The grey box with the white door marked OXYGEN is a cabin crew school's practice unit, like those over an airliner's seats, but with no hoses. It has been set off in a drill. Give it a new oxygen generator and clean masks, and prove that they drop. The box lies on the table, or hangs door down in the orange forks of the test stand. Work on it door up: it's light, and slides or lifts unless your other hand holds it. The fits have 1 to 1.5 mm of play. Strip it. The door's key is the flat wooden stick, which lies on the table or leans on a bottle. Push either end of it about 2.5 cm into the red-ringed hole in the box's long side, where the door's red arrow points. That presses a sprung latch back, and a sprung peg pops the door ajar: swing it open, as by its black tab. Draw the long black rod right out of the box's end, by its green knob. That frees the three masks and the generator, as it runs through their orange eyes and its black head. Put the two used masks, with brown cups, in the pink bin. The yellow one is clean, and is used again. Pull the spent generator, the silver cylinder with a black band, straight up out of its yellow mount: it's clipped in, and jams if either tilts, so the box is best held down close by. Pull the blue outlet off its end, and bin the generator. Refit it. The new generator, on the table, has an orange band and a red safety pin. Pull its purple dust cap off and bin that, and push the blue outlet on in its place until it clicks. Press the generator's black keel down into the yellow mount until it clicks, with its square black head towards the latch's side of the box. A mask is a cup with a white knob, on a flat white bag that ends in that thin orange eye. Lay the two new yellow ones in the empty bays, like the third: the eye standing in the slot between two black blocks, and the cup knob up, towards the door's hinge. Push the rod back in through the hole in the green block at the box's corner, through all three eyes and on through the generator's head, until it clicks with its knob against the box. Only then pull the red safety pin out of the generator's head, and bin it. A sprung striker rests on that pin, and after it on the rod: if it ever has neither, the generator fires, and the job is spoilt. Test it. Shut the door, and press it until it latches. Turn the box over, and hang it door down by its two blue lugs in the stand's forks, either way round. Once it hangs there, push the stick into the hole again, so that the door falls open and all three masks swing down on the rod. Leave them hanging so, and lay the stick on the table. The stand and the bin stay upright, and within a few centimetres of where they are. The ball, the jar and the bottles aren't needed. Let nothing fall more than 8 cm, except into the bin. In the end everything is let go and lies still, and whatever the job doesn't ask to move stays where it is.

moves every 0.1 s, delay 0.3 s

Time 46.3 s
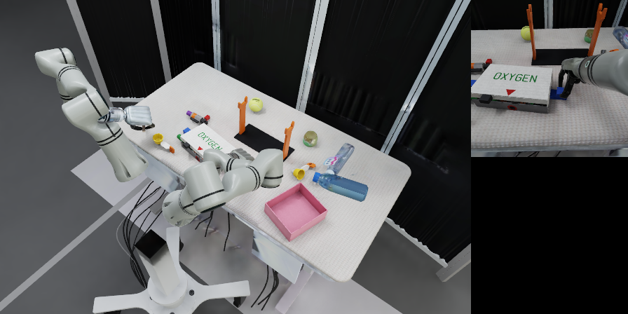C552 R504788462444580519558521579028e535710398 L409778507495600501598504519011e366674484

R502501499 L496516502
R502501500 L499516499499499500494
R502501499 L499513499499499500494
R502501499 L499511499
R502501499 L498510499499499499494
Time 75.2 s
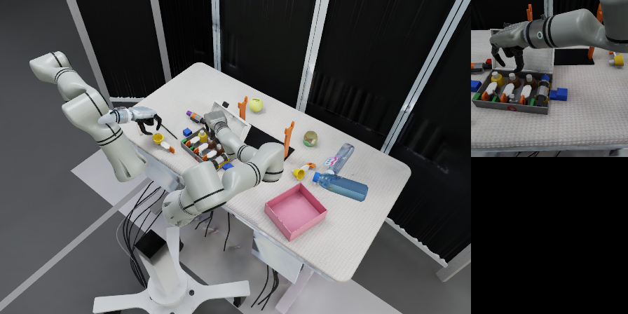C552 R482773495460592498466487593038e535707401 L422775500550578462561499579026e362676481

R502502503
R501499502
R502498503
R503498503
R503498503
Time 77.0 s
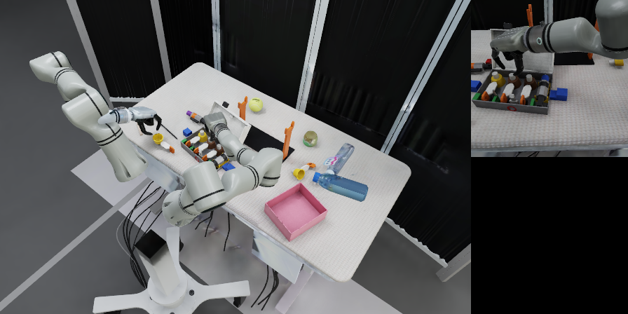C552 R482776496460592498465486593038e534711400 L422775500550578462561499579027e362676481

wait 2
R501499501
R501499501
R500506500501501499491 L500500500499499500528
R500513500501501499491 L500500500499499500528
R500515500 L503506499500500500516
R501512501 L505511498500501500505
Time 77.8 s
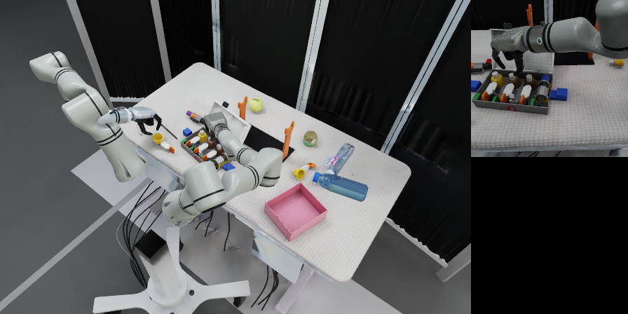C552 R482776496460592499465486593038e533712400 L422775500550578462561499579033e362676481

R501510500 L506512497
R501506500 L504507499
R501502501 L504505499
R501499501 L504505500
R502499501 L504506499
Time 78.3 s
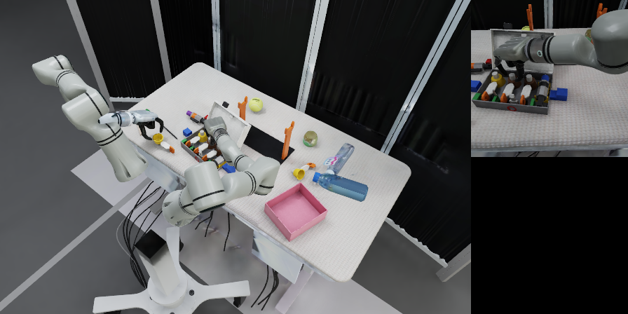C552 R482782496461592499466486593036e530718397 L423779499550578462560500580050e362680481

R501499501 L504506499
L504506499
L503505500
Re501495503 L502502501
Re501495503
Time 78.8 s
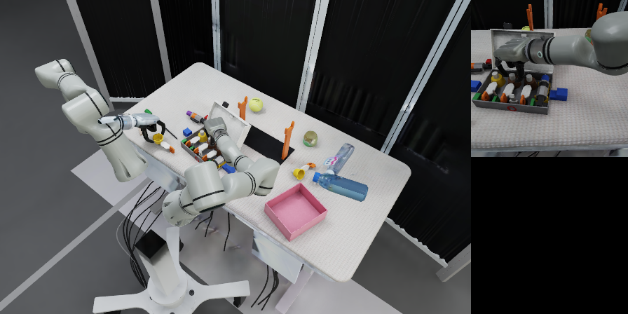C552 R482783496460592499466486593036e530719397 L424782498550578461561500579050e363684481

R502500501 L501499502
hold
hold
hold
hold
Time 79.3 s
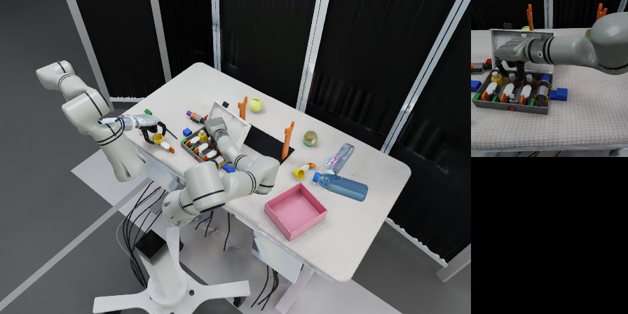C552 R482783496461592500466486593035e530718397 L425783497550577461561500580050e363685481

hold
R500499501500500500468 L500500500501500500460
R500500501500500500468 L500500500500500500460
R500500500500500500488 L500500500500500500464
R500499500500500500488 L500501499500500500464
R500499500500500500488 L500500500500500500464
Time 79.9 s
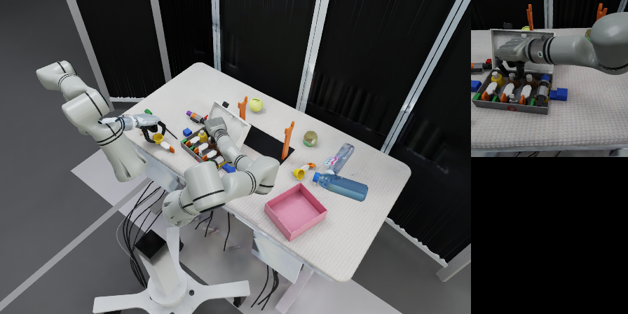C552 R482783496461592500466486593017e530718397 L425783498550578462561500579041e363685481

hold
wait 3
R499478500
R499455500
R510451494500500499490
R521459486499501497490
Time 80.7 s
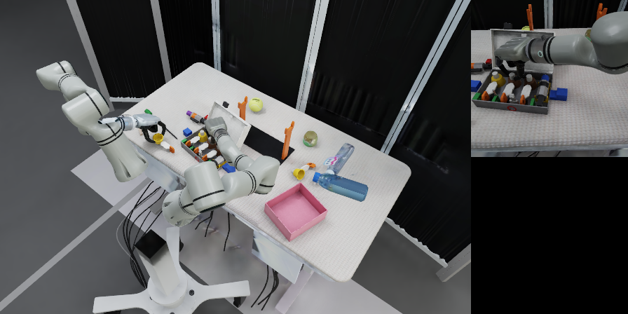C552 R482781496461592499466486593017e531715398 L425783498550578462561500579041e363685481

R526474481498501497490
R527484479498501497490
R528491476498501497490
R518496486
R518496486498501498490e508485489
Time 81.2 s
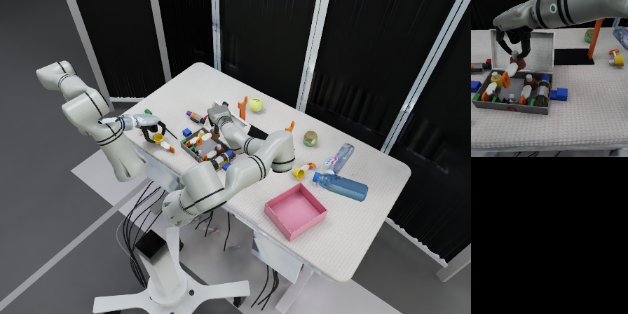C552 R488761490463593498466488593017e542692399 L425783498550578462561500579041e363685481

R522493480498500498490e511479483
R528491477498501497490
R529492476498501496490
R527493476498501498490
R528494476498501498490
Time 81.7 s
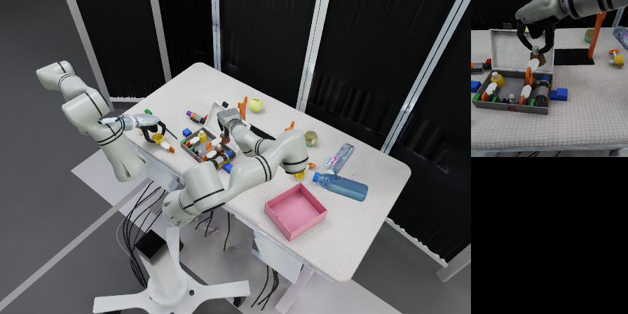C552 R499757480466594496467492594017e549683391 L425783498550578462561500579041e363685481

R517495486
R516496486499500498490
R521495480498500498490
R528496476498501498490
R528497475498501497490
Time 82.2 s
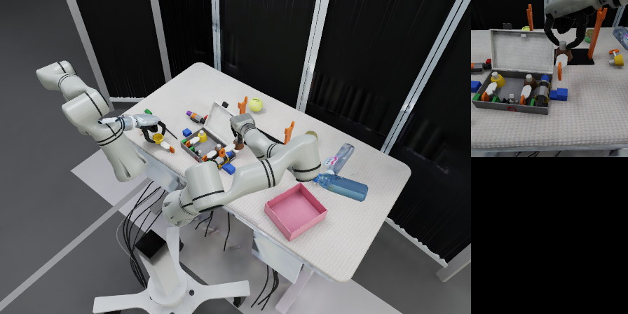C552 R511754470470595493468496595017e553676379 L425783498550578462561500579041e363685481

R527498474498501497490
R527498475498500498490
R527500475498500498490
R529502475498501497490
R529503476498501497490
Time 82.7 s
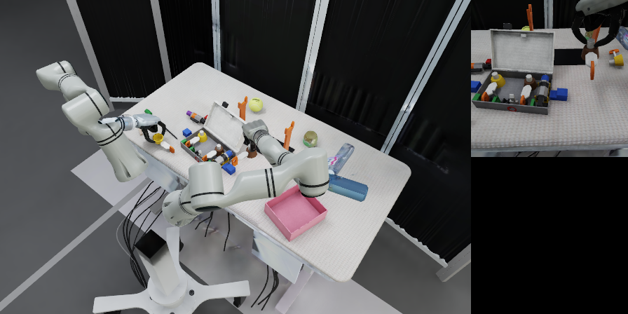C552 R524752458474596490468501595017e555672364 L425783498550578462561500579041e363685481

R529504476498501497490
R528505475498501497490
R527506474498501497490
R527508475498501498490
R527509475498501498490
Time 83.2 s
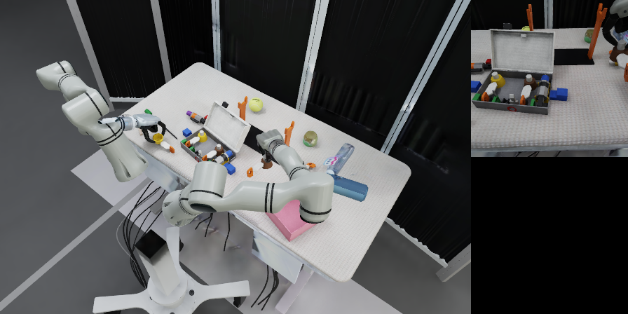C552 R538753446478597487469506595017e554675349 L425783498550578462561500579041e363685481

R526509475498501498490
R515505485
R515506486498501499490
R521509481498500498490
R527512476498501498490e492517484
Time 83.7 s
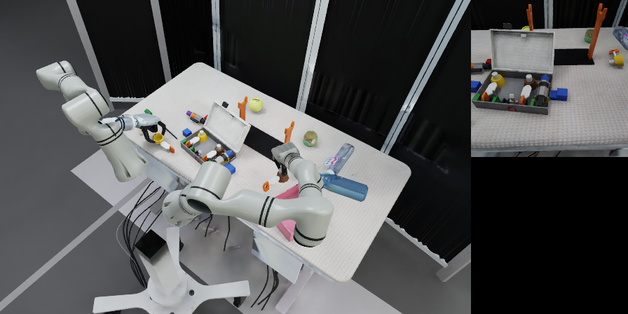C552 R550757434483597484471510595017e552680338 L425783498550578462561500579041e363685481

R524512476498501498490e492517486
R524512476498501498490
R525512476498501498490
R514507486
R513509486499501500490
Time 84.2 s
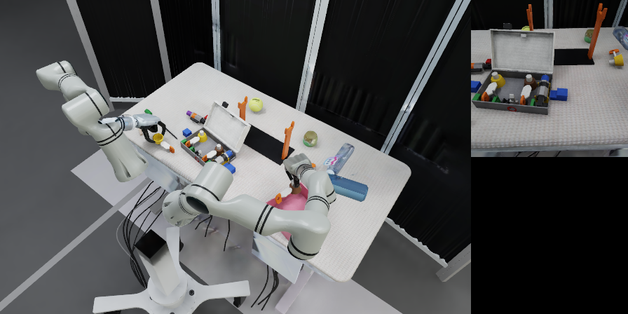C552 R562762424486597481472515595017e549685332 L425783498550578462561500579041e363685481

R519512482499500498490
R523514479
R512509487
R504512494499501500490
R501516498
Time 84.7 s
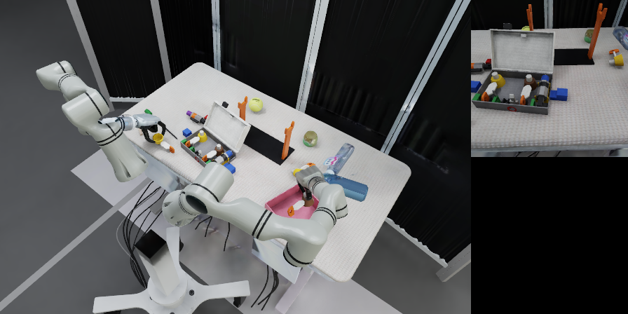C552 R573767414490597478474518595017e547690329 L425783498550578462561500579041e363685481

R502518498
R501514499
R500511499
R500509499
R500509499
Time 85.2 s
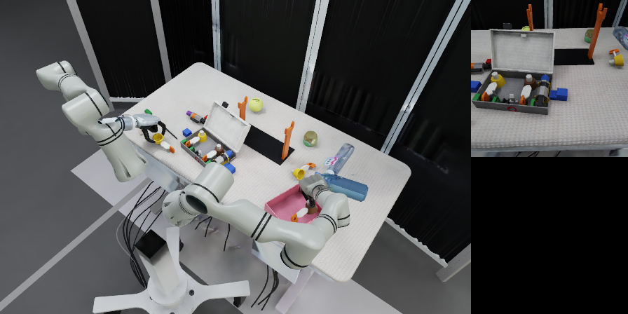C552 R576774412490597478475519595017e546695330 L425783498550578462561500579041e363685481

R500508499
R499508499
R500508499
R500505499
R499502500
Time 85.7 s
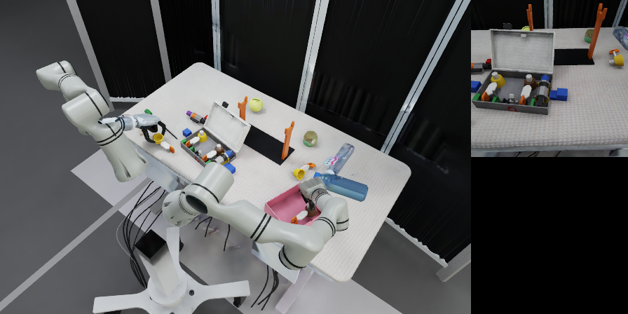C552 R576778411490597478475519595017e546698331 L425783498550578462561500579041e363685481

hold
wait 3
R500500500500499500522
R500500500500500500522
R500500500500500500514
R500500500500500500505
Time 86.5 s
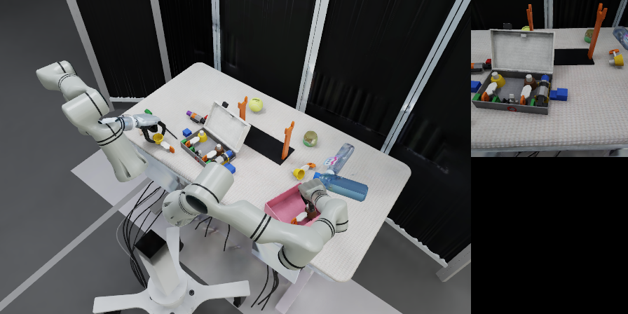C552 R576780411490597478475519595017e546699331 L425783498550578462561500579041e363685481

hold
hold
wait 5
R499479501 L500479500
R498457502500501502500 L500457500
R489457515501503507500 L506457502498498494490
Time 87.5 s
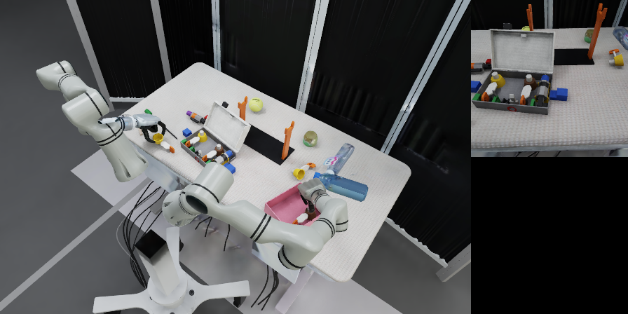C552 R576780412490597478474519595027e546698331 L425783498550578462561500579041e363684481

R479468526501505513500 L512468503496497489490
R474477530501503514500 L514480501495498488490
R479481526501503512500 L515487500495498489490
R482486522500503511500 L511492500496498491490
R481486522501503511500 L513491500496497490490
